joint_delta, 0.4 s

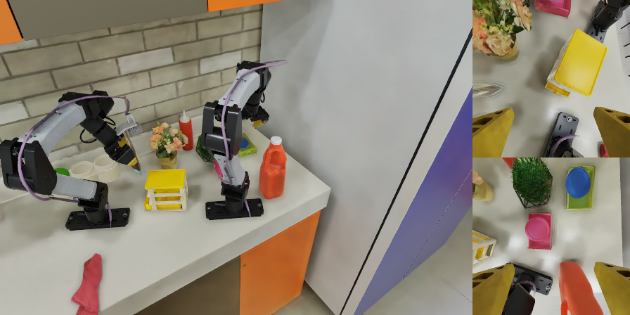R joints -27 67 74 -87 -15 -46, 189 -280 226, 27 14 -95, 36 -93 -4, 94. L joints -18 51 54 -81 30 43, 109 108 191, 3 -53 -85, -90 -38 21, 94. Camera -742 -157 848, 77 -8 -63, -10 -99 1

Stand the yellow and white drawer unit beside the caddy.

R491497516508499503501 L296610473651597492501
